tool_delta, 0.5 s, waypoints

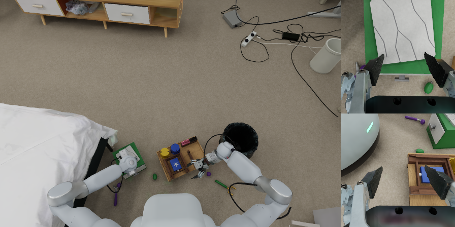R 100 1332 317, -70 65 -29, -40 -2 92, 76. L -305 1390 407, -18 93 31, 87 0 49, 72. Camera 1562, -1 87 50, 100 1 0

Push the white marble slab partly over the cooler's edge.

R500500500500500500501 L589499532500493499501
